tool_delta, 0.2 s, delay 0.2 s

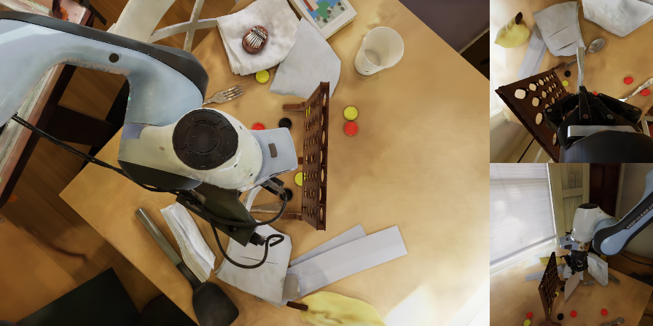R 25 749 6, 21 97 -11, -83 23 50, 2. Camera 921, 0 100 4, 100 0 0

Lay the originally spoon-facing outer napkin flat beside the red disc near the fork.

R500600529505502501498
